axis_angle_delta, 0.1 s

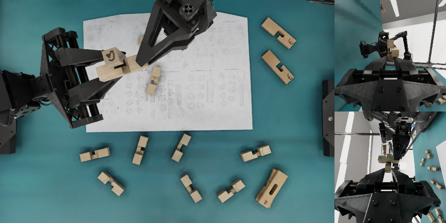R 80 39 312, -72 70 0, 0 -1 -100, 19. L 77 82 285, 27 -91 31, -95 -30 -5, 18. Camera -4 6 698, 2 0 -100, 1 -100 0

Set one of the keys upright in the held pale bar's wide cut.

right position: 0.0 0.0 0.0; rotation: 0.47 0.84 -0.28 0.1; gripper: 0.0
left position: -0.6 -0.3 0.0; rotation: -0.35 0.94 0.02 2.6; gripper: 0.0
